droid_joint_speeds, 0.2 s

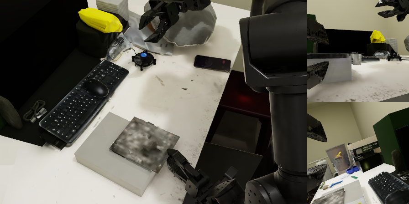R joints 1 -41 5 -78 -140 70 -8, 382 -161 306, 38 91 -14, -35 1 -94, 49. L joints 18 29 -47 -59 -71 9 67, 205 145 71, 84 -55 0, 3 4 -100, 38. Camera 104 664 971, 18 -62 -76, -96 -28 0

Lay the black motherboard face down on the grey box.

[0.00, 0.00, 0.00, 0.00, 0.00, 0.00, 0.00, 0.48, 0.00, 0.00, 0.00, -0.02, 0.00, -0.01, -0.02, 0.58]
